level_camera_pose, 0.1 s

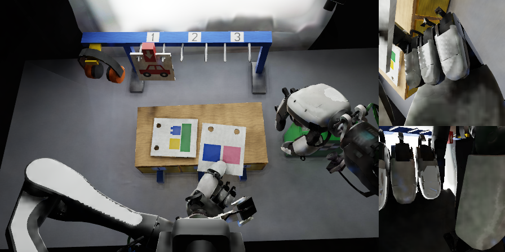R 158 621 205, -72 67 -17, 21 -2 -98, 27, tips 40 100 69, 43 47 74, 26 76 4, 40 74 -8, 53 73 -26. L 23 719 169, -8 -7 99, -1 100 7, 5, tips 37 -88 67, 36 -56 69, 20 -73 12, 33 -72 -2, 47 -71 -16. Camera 862, -7 93 35, 100 7 0
R539655301428567483521498402027t500500500i500500500m500500500r500500500l500500500 L506680292492493599499600507005t500500500i500500500m500500500r500500500l500500500

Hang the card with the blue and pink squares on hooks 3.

R533654303423560478518487402024 L497679291502482598495598518000
